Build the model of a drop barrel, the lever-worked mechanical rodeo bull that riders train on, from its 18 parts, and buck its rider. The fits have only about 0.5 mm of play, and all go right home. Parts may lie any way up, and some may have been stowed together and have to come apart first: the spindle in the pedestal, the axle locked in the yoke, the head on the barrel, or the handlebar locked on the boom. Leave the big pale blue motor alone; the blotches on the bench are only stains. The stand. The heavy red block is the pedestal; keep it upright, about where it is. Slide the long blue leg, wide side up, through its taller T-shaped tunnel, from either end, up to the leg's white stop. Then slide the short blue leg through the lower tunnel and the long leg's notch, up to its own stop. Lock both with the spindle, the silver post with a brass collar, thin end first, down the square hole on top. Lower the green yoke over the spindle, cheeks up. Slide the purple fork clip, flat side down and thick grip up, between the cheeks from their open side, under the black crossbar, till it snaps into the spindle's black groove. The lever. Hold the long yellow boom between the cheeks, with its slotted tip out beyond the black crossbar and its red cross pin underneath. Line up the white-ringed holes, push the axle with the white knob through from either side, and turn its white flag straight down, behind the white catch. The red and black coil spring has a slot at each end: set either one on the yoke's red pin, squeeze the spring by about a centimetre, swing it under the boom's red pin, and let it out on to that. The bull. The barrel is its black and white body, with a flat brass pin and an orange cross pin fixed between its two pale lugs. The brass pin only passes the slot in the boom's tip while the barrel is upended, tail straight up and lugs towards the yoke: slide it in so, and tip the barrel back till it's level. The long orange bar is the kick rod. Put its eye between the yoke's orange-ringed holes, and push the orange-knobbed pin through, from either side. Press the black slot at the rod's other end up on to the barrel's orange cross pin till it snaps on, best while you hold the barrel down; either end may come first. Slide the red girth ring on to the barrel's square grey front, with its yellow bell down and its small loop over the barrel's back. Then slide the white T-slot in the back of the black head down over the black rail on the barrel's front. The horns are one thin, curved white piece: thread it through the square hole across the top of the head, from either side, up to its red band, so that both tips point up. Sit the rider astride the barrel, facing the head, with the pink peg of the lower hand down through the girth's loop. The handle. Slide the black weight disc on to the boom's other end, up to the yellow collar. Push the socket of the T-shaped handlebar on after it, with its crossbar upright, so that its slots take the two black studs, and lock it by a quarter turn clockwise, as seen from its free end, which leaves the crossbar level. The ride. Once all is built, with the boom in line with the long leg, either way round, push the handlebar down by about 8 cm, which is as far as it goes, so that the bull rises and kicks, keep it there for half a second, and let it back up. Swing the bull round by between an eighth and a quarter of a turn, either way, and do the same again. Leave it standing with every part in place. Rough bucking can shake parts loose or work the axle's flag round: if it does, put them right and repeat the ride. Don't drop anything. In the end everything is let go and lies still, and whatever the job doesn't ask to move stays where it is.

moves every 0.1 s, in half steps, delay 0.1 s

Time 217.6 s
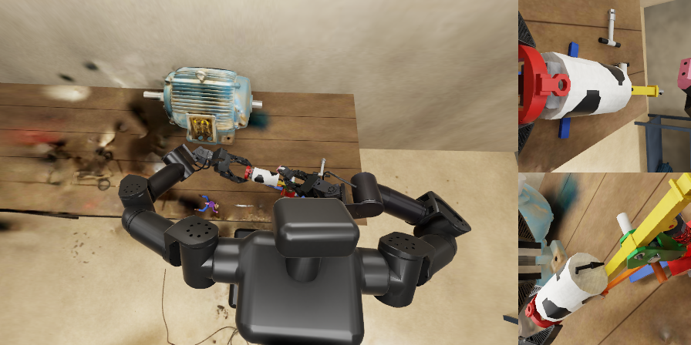C573 R535727316448571548432500426034e643680261 L494755326584551483480500402068e412675275

L510502490
L508502490
L508502490
L508504492
L508504492
L508504492
L508504492
L502502494
L496502496500502502490
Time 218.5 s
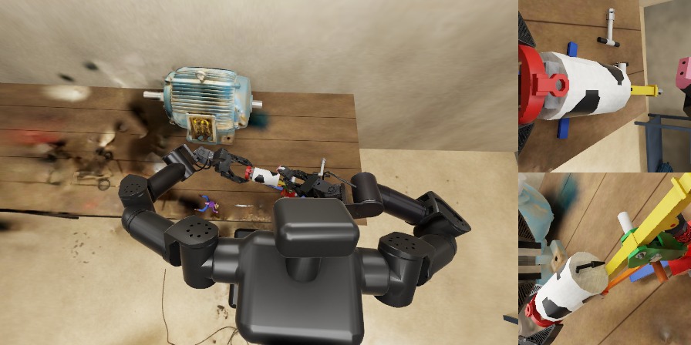C573 R535727316447570548433500426034e643680261 L495755326584552482479500402068e412675275

L494498500501504512490
L492494504503504520490
L500488506504502510490
L502492504
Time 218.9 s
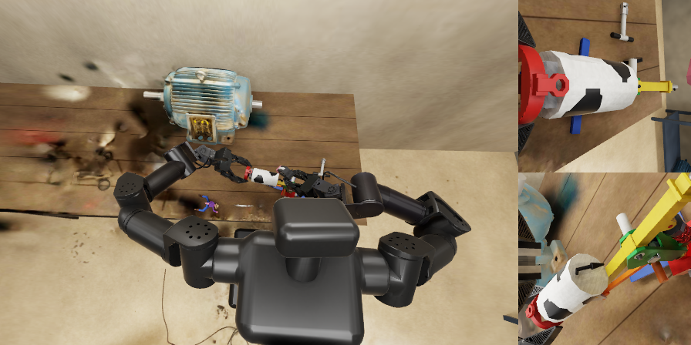C573 R535727316447570548433500426034e643680261 L494755326579559481477499403068e411673275

hold
hold
L502504498500500498490
L504508496498498494490
L504508496
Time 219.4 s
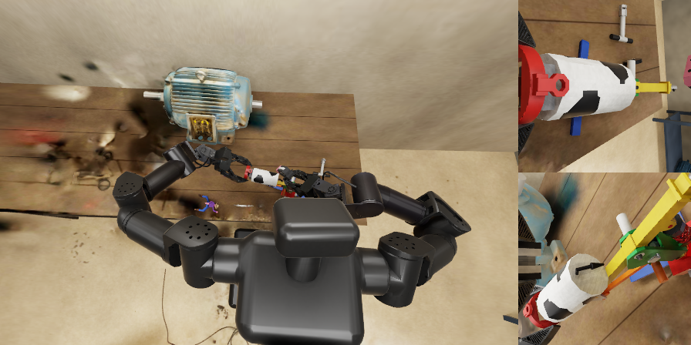C573 R535727316447570548433500426034e643680261 L494755326579558482478500403068e410672275

L502506496
hold
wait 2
L506500498
L508500496
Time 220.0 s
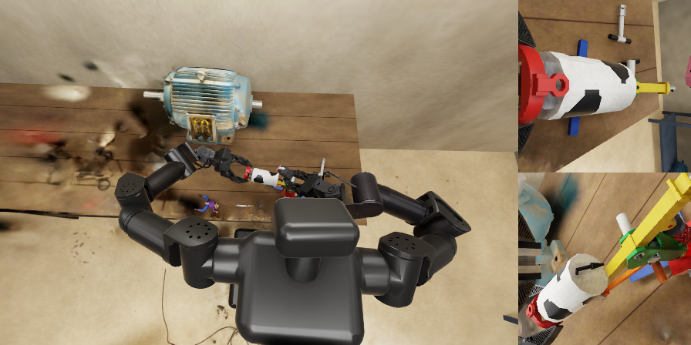C573 R535727316447571548433500426034e643680261 L494756326580557482478499402068e411673275

L512498497
L514500495
L510500496
L504500498
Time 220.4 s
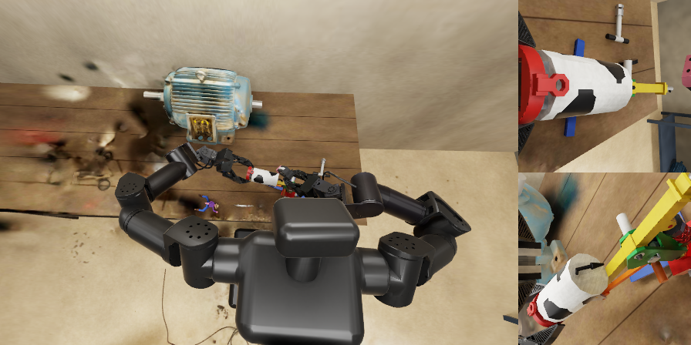C573 R535727316447570548433500426034e643680261 L496756325580557482478499402068e411673275

hold
hold
L506500498
L512500499
L514500497
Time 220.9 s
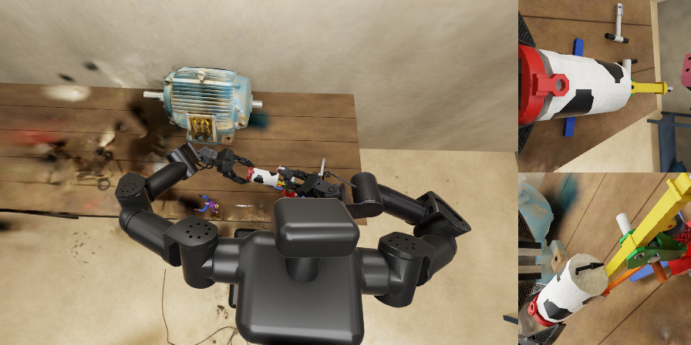C573 R535727316447571548433500426034e643680261 L497756325580557482478499402068e411673275

L514500497
L508500498
hold
hold
